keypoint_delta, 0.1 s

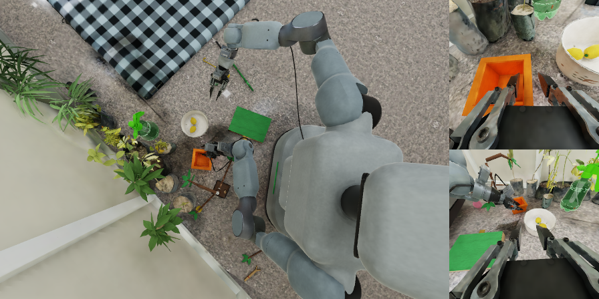R -67 1050 329, -34 52 -78, -92 0 40, 33. L -144 1200 66, -75 66 2, 11 10 99, 39. Camera 1251, -1 100 6, 100 1 0

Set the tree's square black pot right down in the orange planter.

R500500500496500502504500498 L503506496502502501502501492
